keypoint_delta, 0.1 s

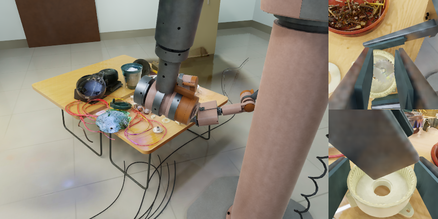R 81 624 931, -95 27 13, 13 0 99, 52. L 82 591 931, 20 79 59, 95 -1 -32, 17. Camera 653, 0 53 85, 100 0 0

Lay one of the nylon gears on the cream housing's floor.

R502502499502502505501502495 L502508497496500503505499500
